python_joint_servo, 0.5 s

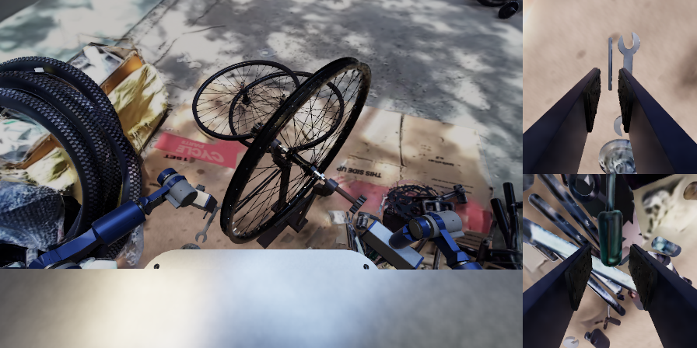R joints -100 65 82 -95 20 80 57, 340 -385 49, 4 -4 -100, -72 -69 0, 36. L joints -103 -90 134 -70 -4 68 -21, 514 218 78, 20 -7 -98, -38 -93 -1, 16. Torso joints 16. Base. Camera 120 2 918, 54 0 -84, 0 -100 0
right.servo_j([-1.752, 1.138, 1.423, -1.664, 0.349, 1.388, 0.991])
right.gripper.move(0.036)
left.servo_j([-1.796, -1.578, 2.347, -1.213, -0.070, 1.189, -0.370])
left.gripper.move(0.016)
torso.move(0.016)
base.move(0.000, 0.000, 0.000)

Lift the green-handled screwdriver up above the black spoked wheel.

right.servo_j([-1.748, 1.148, 1.419, -1.627, 0.341, 1.356, 0.982])
left.gripper.move(0.015)
base.move(0.000, 0.000, -0.001)
